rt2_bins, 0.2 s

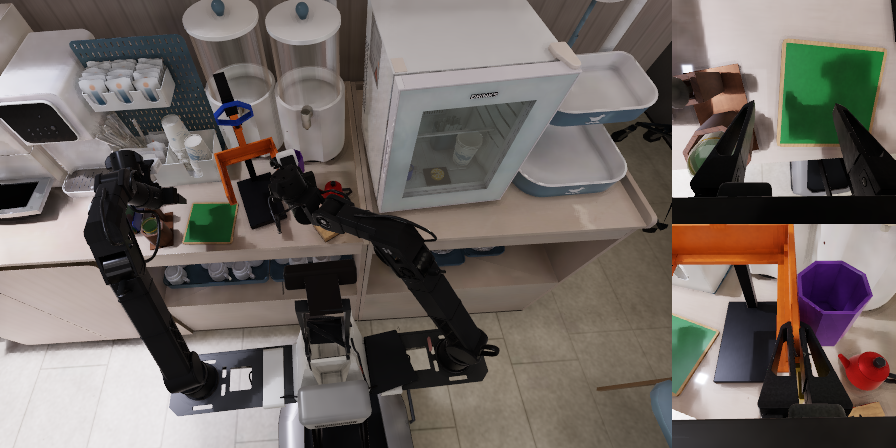R 423 66 210, 89 26 -37, 28 -96 0, 6. L 440 393 111, 44 -13 -89, -6 -99 12, 59. Camera -162 -17 917, 51 -4 -86, -10 -100 -2

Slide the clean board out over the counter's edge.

0 128 128 128 128 128 128 255 143 115 116 133 132 124 105
